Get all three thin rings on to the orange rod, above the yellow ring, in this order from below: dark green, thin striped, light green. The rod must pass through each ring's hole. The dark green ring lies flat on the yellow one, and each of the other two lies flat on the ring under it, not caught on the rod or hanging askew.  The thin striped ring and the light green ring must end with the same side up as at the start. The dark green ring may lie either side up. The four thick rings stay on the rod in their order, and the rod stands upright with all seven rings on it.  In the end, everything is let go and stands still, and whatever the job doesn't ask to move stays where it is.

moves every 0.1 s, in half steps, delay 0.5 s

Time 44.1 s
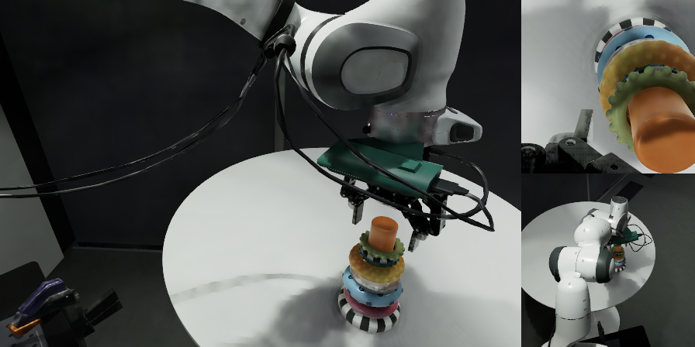C529 R545583350501600500430500571088e433476327

R499488497
hold
hold
hold
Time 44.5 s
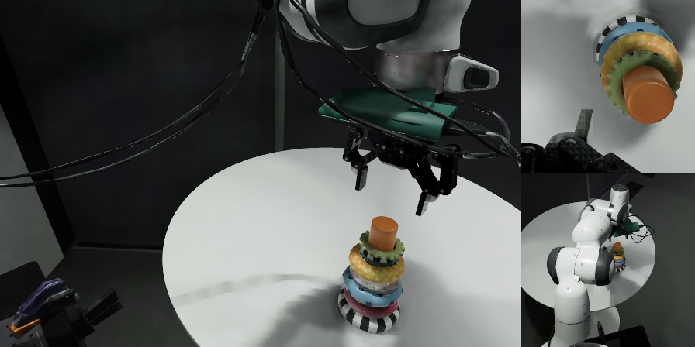C529 R544567350501600501430500571088e430472325

hold
hold
hold
hold
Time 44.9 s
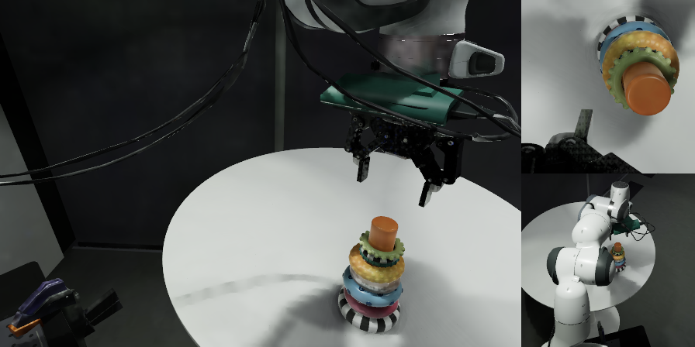C529 R544564349501600500430500571088e429472324

hold
hold
hold
hold
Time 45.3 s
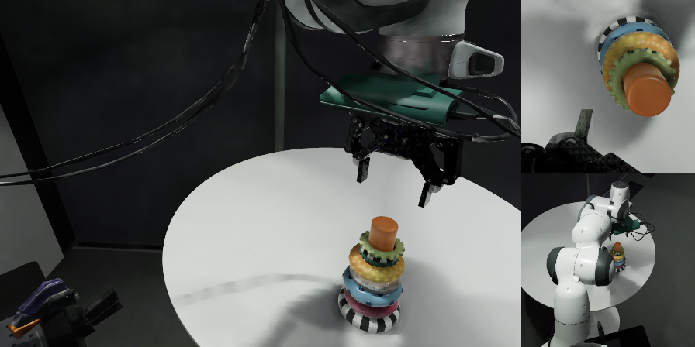C529 R544565349501600500430500571088e429472324

hold
hold
hold
hold
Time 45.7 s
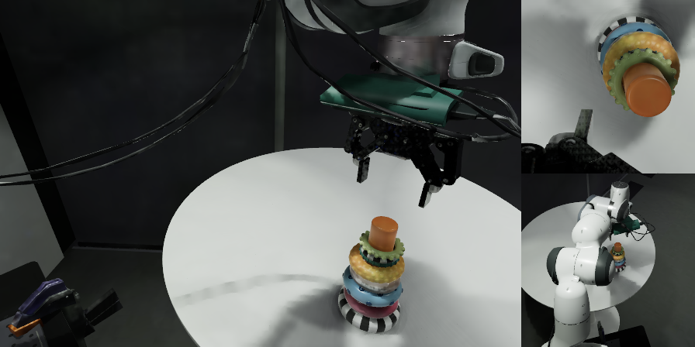C529 R544565349501600500430500571088e429472324

done
